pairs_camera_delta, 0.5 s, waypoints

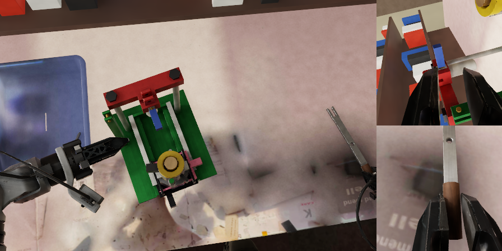R 385 100 892, -28 -40 87, 91 -41 11, 16. L -114 30 718, 88 -35 30, -26 18 95, 24. Camera 899, 0 -27 -96

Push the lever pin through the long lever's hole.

R: position x=-1 y=+1 z=-1 rotation rx=-0.2 ry=-0.6 rz=+0.3 grip=-16 | L: position x=-60 y=+26 z=+55 rotation rx=+3.2 ry=-31.6 rz=+15.8 grip=+1
